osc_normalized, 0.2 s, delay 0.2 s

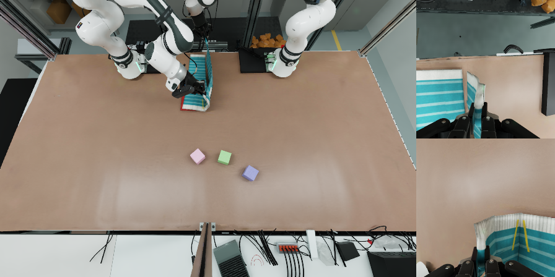R 285 -10 166, 2 58 -81, -6 -81 -58, 12. L -138 2 159, 2 29 -96, 4 96 29, 12. Camera 824 29 937, -33 -2 -94, 0 100 -2

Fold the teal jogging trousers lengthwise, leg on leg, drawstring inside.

[-0.007, -0.163, -0.078, 0.150, -0.006, 0.011, 1.00, 0.001, -0.135, -0.058, 0.058, 0.000, -0.005, 1.00]
